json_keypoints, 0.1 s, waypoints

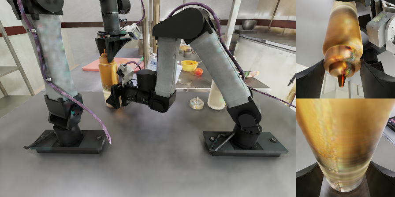R 229 180 29, 46 89 -5, 89 -46 0, 64. L 233 180 201, -1 -1 -100, -74 -68 1, 55. Camera -318 4 339, 86 4 -50, 3 -100 -2
{"right": {"points": [173.3, 74.1, 35.3, 191.4, 199.8, 29.2, 266.0, 160.9, 29.4]}, "left": {"points": [234.1, 181.2, 321.3, 205.7, 155.0, 201.7, 261.0, 205.8, 201.0]}}

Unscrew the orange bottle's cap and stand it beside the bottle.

{"right": {"points": [172.0, 73.5, 34.5, 208.4, 189.8, 29.0, 247.2, 169.4, 29.2]}, "left": {"points": [231.1, 180.0, 321.2, 229.7, 162.4, 201.3, 230.7, 196.5, 201.1]}}
